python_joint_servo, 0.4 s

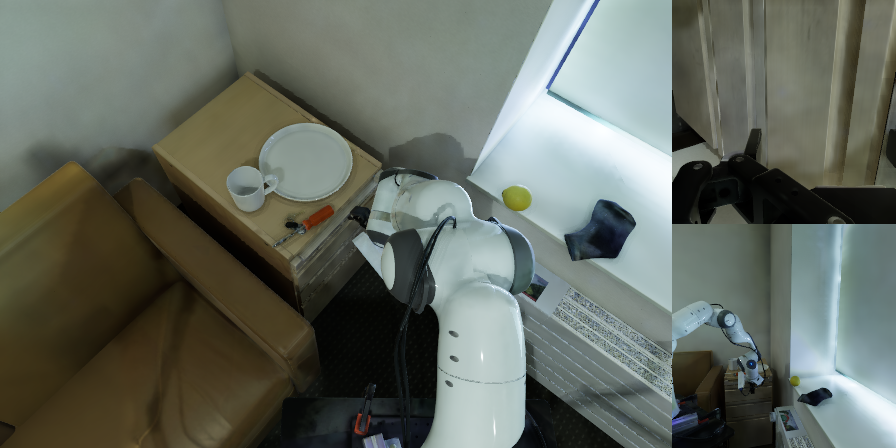R joints 2 59 7 -98 108 159 -61, 646 137 119, 42 50 -76, 48 59 65, 88. Camera 52 188 1330, 45 1 -89, 2 -100 0
arm.servo_j([0.035, 1.026, 0.120, -1.707, 1.878, 2.767, -1.063])
arm.gripper.move(0.088)

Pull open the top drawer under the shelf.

arm.servo_j([-0.046, 1.084, 0.119, -1.724, 2.002, 2.596, -1.268])
